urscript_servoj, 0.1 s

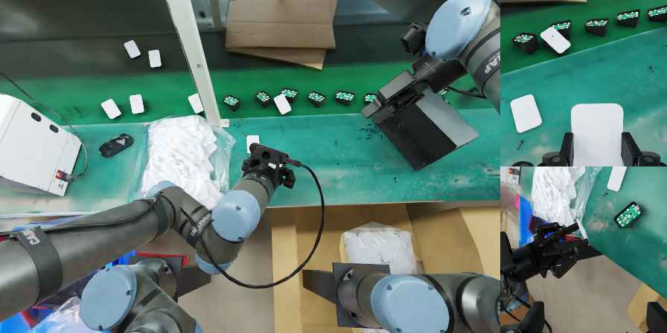R joints -87 -88 -101 -106 131 -33, 379 -244 311, -32 63 -70, 31 -63 -71, 87. L joints -124 -90 -146 9 97 -12, 334 -49 148, 64 -30 -71, -37 -93 6, 44. Camera 75 1 765, 37 3 -93, 3 -100 -2
servoj([-1.5159, -1.5295, -1.7622, -1.8413, 2.2802, -0.5759]) # right
rq_move(2) # right
servoj([-2.1709, -1.5768, -2.5479, 0.1585, 1.6910, -0.2091]) # left
rq_move(127) # left

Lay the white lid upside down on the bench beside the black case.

servoj([-1.4692, -1.7476, -1.6695, -2.0927, 2.3705, -0.8916]) # right
rq_move(0) # right
servoj([-2.2349, -1.7324, -2.6007, 0.6117, 1.7556, -0.1794]) # left
rq_move(245) # left
